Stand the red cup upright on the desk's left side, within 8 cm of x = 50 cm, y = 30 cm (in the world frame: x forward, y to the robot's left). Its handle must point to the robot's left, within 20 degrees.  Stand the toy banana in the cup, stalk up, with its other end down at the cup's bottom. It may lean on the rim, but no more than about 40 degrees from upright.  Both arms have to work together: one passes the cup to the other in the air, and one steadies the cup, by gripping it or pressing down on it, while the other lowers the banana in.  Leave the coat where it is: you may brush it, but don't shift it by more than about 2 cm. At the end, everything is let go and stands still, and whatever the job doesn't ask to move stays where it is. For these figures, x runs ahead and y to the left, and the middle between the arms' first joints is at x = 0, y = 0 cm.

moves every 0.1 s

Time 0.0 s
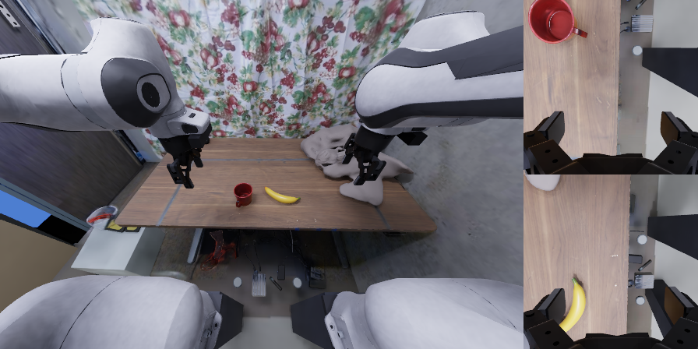C546 R572584331500600501499501400085e572500212 L449585328502600499500499400085e447500211

R487506505500502500460 L500505503501498496460
R475513510499503500460 L501511506502497492460
R463519515499505500460 L501516509503495489463
R466519513498505501467 L502517507502496490472
R464522514497505501476 L502520507502496489481
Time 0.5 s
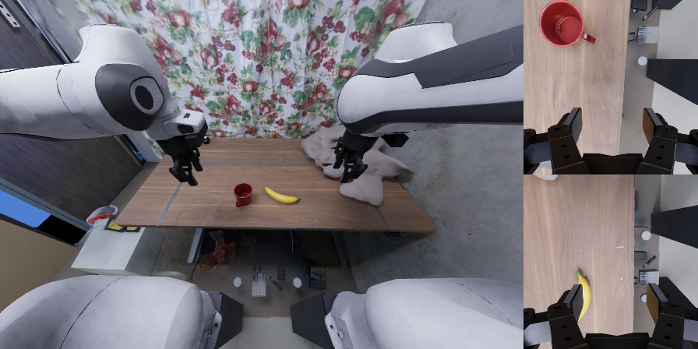C546 R565587334501600502497502400051e572498216 L449587331509600501505501400050e446500212

R463523516497506501485 L504522507502497488490
R458524519497507501493 L504523509502496486500
R465519516497506501500 L504520506502497489500
R463519517497506502500 L504520507502497489500
R462520518497506502500 L505520508503497488500
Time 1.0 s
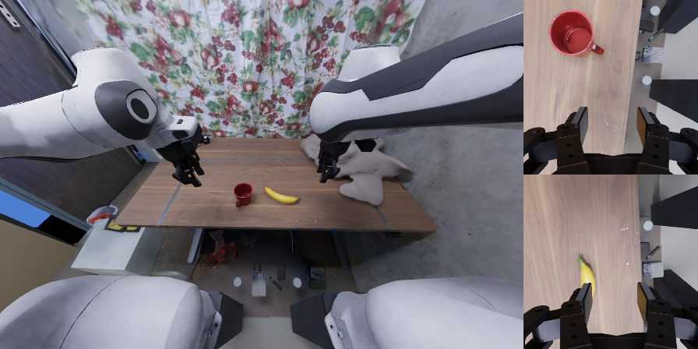C546 R554593338501600500492500400040e570495224 L449592333520598504510502401044e445499215

R457522520497507502500 L506522510503496486500
R465519516497506501500 L505519507502497489500
R463520516497506501500 L505520507502497489500
R461522517497506502500 L506520508503497488500
R456523519497507502500 L506522510503496487500
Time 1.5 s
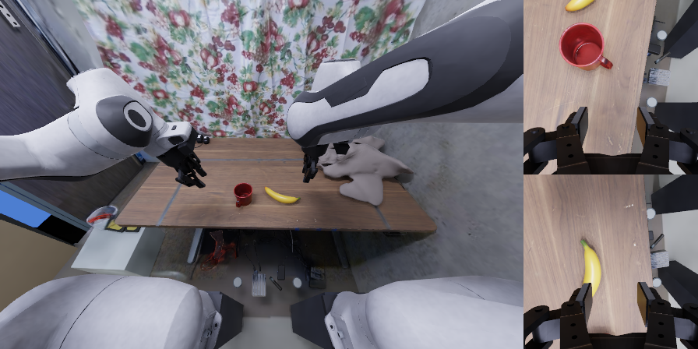C546 R541599344501600499485500401040e568493236 L449597336534594510517504401044e442497219

R464520515497506502500 L505519507503497490500
R462521516497506502500 L504520507502497490500
R460522518497507502500 L505520508503497489500
R455524520497507502500 L505522510503496487500
R463520516497506501500 L504519507503497490500
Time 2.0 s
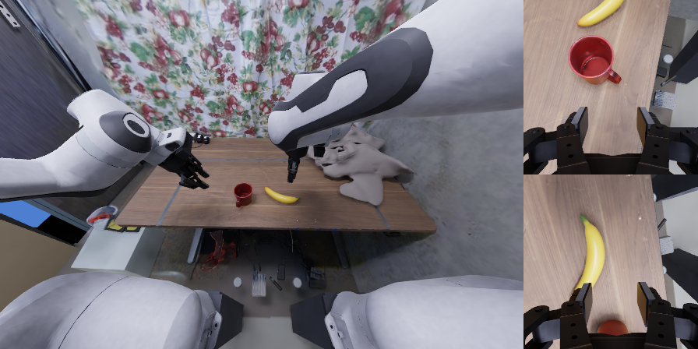C546 R530605348499600499480498402040e566492247 L450602339545588514522504403044e439496223

R462522516497506501500 L503521507502497490500
R462523518497506500500 L504521508503496489500
R459525520498506500500 L504522510503496488500
R467521517498505500500 L503520507503497491500
R464523517498505500500 L502521507502497491500
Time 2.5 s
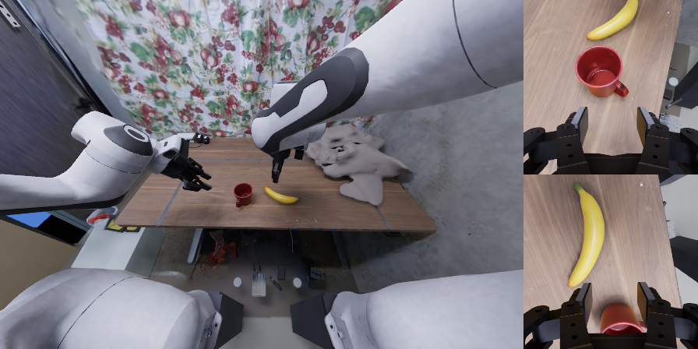C546 R516611353498600497473496404040e564493261 L451607342556580520528504404044e435495231

R463523519498506500500 L502521509503496490500
R458525521498506500500 L502522511503495489500
R466521517498505500500 L501519509502496492500
R464523517498505500500 L500520509502497492500
R462525519498506500500 L500519512503496491500
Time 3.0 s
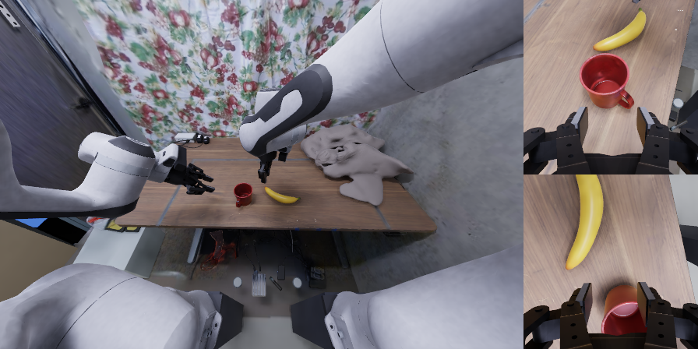C546 R505617358497600496468495405040e561497272 L452613344565572526534503406044e433494239

R460525520498506499500 L500519513503496490500
R465522517498505500500 L500517511502497492500
R467521516498505500500 L500516510501498493500
R472519515498505500500 L501513510501499493500
R475517514499504499500 L501512509501499493500
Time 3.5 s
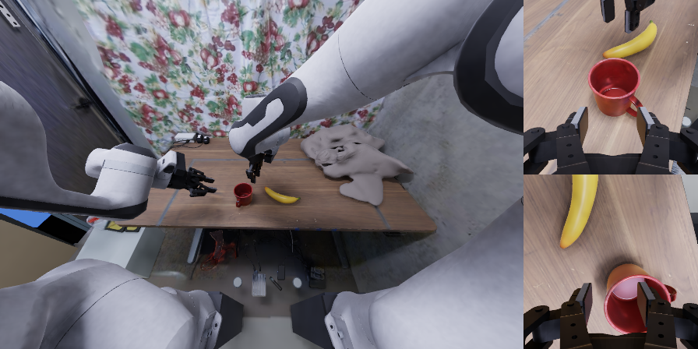C546 R494623363496600494463493407040e558501283 L451617347570564531540502408044e434493248

R478516512499504499500 L501511508501499494500
R482514510499503499500 L501510507501499495500
R485513509499503499500 L501509506501500496500
R488512509 L501507505501500496500
R489511508 L501507505501500496500
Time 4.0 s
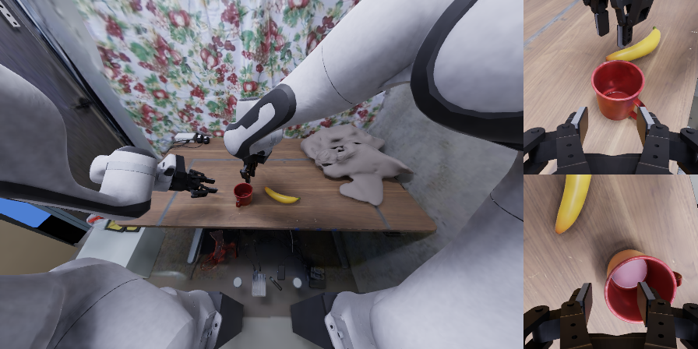C546 R489625365496600494461493408040e556505288 L451619348573560533541500409044e435493254

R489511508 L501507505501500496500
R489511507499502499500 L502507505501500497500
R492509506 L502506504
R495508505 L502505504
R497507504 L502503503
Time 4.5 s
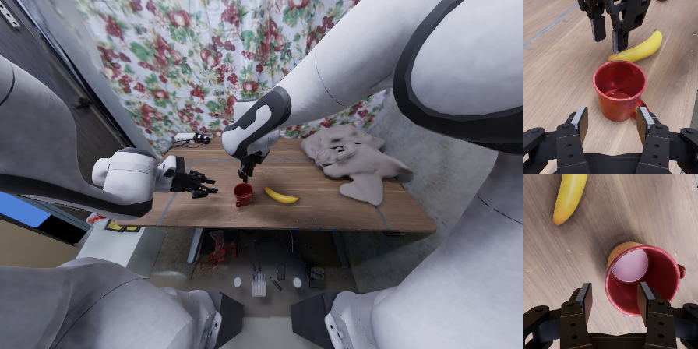C546 R486627366495600493460492409040e555506290 L451621349573559534542500409044e436493258

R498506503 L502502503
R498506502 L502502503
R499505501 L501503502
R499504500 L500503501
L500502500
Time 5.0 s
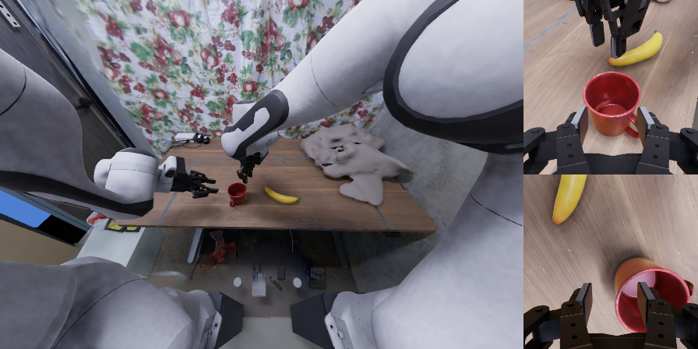C546 R485628367496600493459492409040e554507291 L452621350574558534541500409044e437493259

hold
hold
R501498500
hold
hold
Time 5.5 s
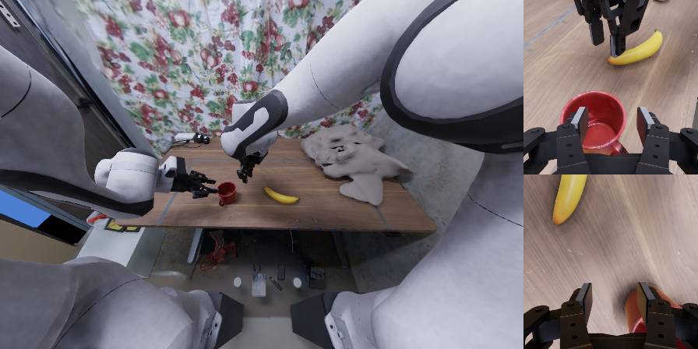C546 R485628367496600493459492409040e553508292 L452622350574558533541500409044e437493260

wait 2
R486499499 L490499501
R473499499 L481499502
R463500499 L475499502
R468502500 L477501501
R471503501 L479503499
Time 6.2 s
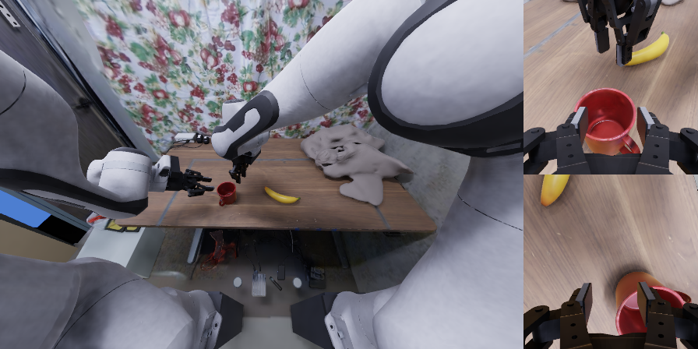C546 R477627366497600493459493409040e551509293 L446620352574556536544501410044e437494261

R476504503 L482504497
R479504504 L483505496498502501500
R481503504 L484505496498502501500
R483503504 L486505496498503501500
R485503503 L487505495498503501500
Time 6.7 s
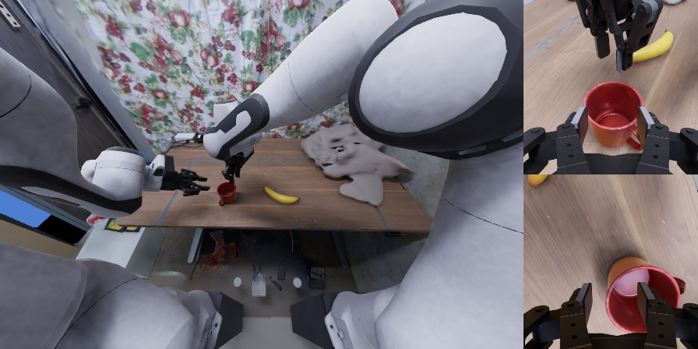C546 R470628366497600493459492409040e548512295 L442620352574556537544501410044e437494264

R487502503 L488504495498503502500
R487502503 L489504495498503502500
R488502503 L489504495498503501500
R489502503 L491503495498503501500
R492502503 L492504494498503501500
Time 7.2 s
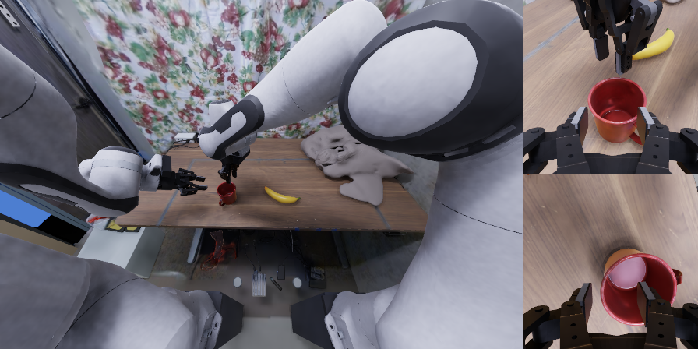C546 R467628366497600493459492409040e546513296 L440620353574556537544501410044e438494266

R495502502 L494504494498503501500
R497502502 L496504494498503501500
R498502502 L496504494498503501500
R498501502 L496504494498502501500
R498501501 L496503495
